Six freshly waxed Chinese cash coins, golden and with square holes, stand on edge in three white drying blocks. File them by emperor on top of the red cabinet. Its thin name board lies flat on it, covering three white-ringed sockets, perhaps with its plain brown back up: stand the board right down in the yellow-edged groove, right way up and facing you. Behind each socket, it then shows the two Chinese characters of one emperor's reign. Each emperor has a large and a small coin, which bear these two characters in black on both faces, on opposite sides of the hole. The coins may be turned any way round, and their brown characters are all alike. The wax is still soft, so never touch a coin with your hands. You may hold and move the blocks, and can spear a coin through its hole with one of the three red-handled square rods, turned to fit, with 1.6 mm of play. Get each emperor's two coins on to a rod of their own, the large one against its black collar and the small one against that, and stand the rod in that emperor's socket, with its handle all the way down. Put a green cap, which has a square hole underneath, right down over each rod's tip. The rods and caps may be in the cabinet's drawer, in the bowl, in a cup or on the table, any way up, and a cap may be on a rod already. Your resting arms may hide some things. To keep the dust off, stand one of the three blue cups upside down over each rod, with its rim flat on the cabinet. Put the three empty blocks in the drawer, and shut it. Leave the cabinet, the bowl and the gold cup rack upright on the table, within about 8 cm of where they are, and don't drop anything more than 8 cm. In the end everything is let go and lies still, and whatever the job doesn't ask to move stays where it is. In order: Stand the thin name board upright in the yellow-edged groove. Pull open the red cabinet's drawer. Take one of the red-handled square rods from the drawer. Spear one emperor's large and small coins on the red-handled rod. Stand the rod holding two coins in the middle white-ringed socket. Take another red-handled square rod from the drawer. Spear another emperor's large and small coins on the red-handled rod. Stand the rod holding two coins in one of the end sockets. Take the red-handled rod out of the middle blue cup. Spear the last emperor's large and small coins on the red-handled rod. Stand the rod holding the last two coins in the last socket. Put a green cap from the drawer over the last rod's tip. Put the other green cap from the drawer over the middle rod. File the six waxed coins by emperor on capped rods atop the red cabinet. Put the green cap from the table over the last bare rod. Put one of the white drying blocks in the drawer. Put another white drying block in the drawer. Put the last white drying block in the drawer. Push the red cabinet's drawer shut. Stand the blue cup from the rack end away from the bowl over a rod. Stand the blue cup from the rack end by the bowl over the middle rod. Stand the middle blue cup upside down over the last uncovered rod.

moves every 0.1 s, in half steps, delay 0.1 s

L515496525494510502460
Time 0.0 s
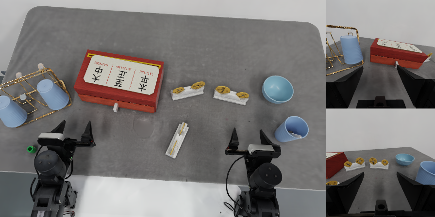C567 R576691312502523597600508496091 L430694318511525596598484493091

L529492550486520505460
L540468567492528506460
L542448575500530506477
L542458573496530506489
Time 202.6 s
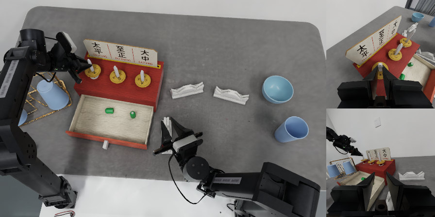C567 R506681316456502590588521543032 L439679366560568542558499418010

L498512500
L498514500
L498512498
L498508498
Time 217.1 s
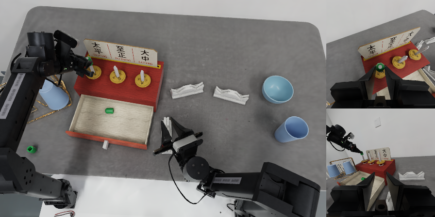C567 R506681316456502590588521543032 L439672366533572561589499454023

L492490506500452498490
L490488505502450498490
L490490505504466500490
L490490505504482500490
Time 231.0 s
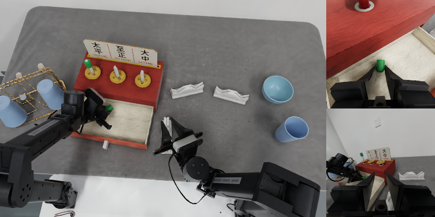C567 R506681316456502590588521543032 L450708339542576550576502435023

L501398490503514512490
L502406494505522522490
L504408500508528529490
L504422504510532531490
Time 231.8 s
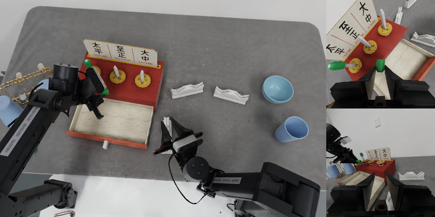C567 R506681316456502590588521543032 L452682341534581548548529417023

L503474512512532531490
L503474512514532531490
L503474510514532531490
L505474510514532531490
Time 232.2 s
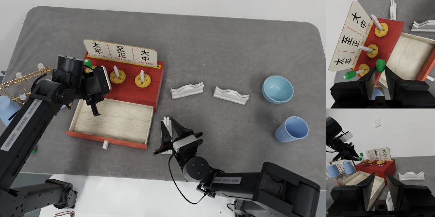C567 R506681316456502590588521543032 L453678344527583549524543413023

L505474512514532531490
L505476512512532531490
L503476512512532531490
L503478510512532531490
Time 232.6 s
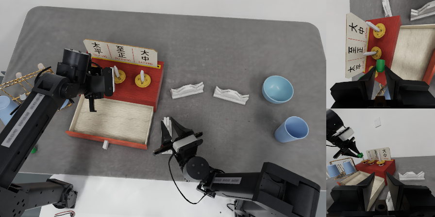C567 R506681316456502590588521543032 L454673347521583551498553415023

L505478510514532531490
L505480510514532531490
L505480512512532531490
L503482512512532531490
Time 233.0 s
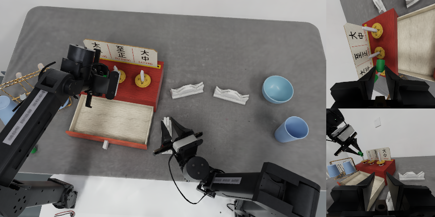C567 R506681316456502590588521543032 L456669350516582555468557424023

L505482512512532531490
L505482512514532531490
L505484512514532531490
L505484514514532531490
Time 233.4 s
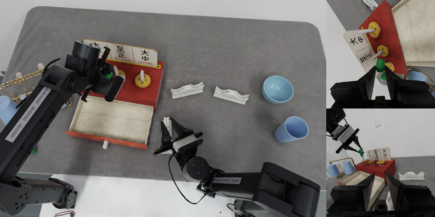C567 R506681316456502590588521543032 L456667352512581558446554436023

L505484516514532531490
L505484516514532531490
L507486514514532531490
L507488514514532529490
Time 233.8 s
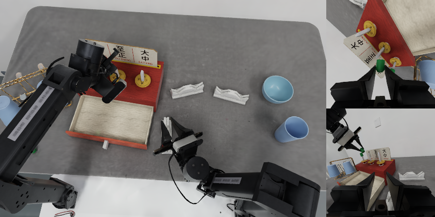C567 R506681316456502590588521543032 L458665355509578562425547452023

L507488516514532529490
L505492516514532531490
L505494514514532533490
L505494514514532533490
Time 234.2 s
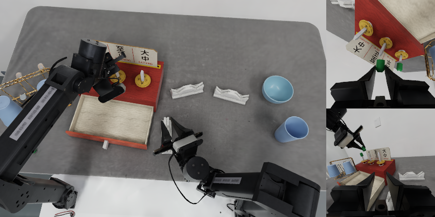C567 R506681316456502590588521543032 L459664357509573567411536473023

L507494514514532533490
L507494514514532533490
L507494514512532533490
L505496514512530531490
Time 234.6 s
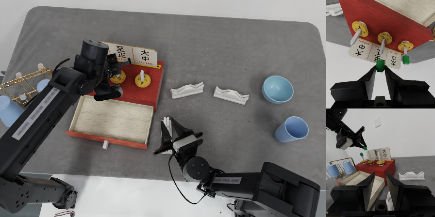C567 R506681316456502590588521543032 L461662360509569572402517496023

L505498514512530531490
L502508508509520521490
L500514504505510510490
L500514500502504506490
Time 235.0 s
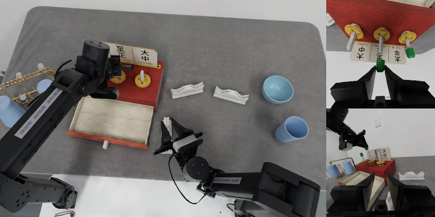C567 R506681316456502590588521543032 L462665362510567574401507508023

L500508502
L498510502
L498512500502502502490
L498508500
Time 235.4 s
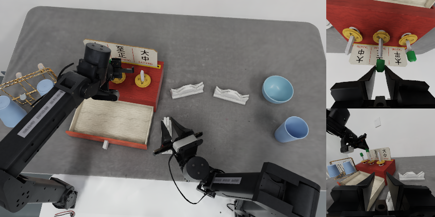C567 R506681316456502590588521543032 L462668362510567574401506508023

hold
L498494500
L498494500
L498496500
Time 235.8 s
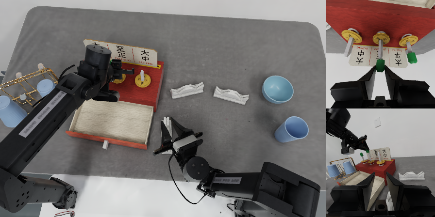C567 R506681316456502590588521543032 L462668362510566574401506509023

hold
hold
hold
hold
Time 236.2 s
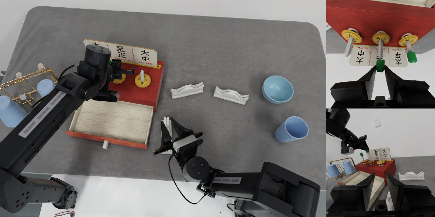C567 R506681316456502590588521543032 L462668362510566574401505509023

hold
L500502504498486498490
L500504508496472496490
L500512508496470496490
L496518506496474498490
L496520504498484498490
